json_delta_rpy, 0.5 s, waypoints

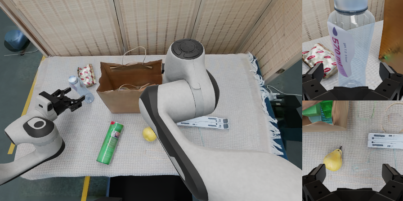R 497 -85 293, 4 0 -100, 2 -100 0, 85. L 597 384 133, 81 -41 -43, -45 -89 0, 85. Camera 233 -19 903, 40 2 -91, 5 -100 0

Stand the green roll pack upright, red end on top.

{"right": {"position": {"x": -21.9, "y": 63.3, "z": -37.0}, "rotation": {"roll": -0.1, "pitch": 0.0, "yaw": -0.2}}, "left": {"position": {"x": -6.4, "y": 3.1, "z": 3.7}, "rotation": {"roll": -0.2, "pitch": -0.2, "yaw": -0.1}}}
